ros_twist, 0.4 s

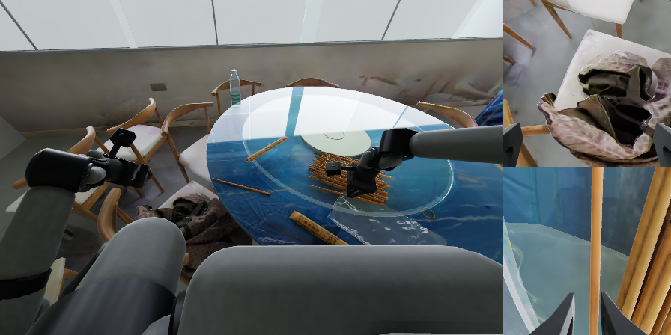R 404 -285 65, -1 0 -100, 94 -35 -1, 17. L 419 420 164, 65 4 -76, -18 -96 -21, 89. Base. Camera 61 60 549, 70 0 -72, 0 -100 0

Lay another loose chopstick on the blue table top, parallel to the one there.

right_twist: {linear: {x: 0.011, y: -0.006, z: -0.016}, angular: {x: -0.01, y: -0.02, z: 0.00}}
right_gripper: {position: 0.018}
left_twist: {linear: {x: 0.000, y: 0.000, z: 0.000}, angular: {x: 0.00, y: 0.00, z: 0.00}}
left_gripper: {position: 0.089}
cmd_vel: {linear: {x: 0.000, y: 0.000}, angular: {z: 0.000}}
